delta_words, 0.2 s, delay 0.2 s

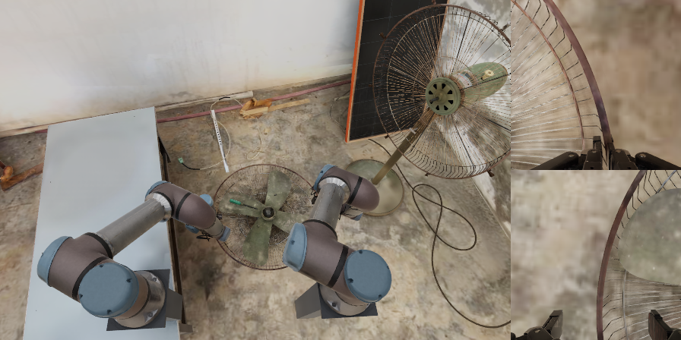R 411 1657 690, 0 100 -1, -99 0 -12, 88. L -249 1701 598, 1 100 1, -100 1 -3, 7. Camera 1339, 0 87 49, 100 0 0

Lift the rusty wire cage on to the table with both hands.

R right 1 down 2 tipaway 0 close 4 L right 0 close 7
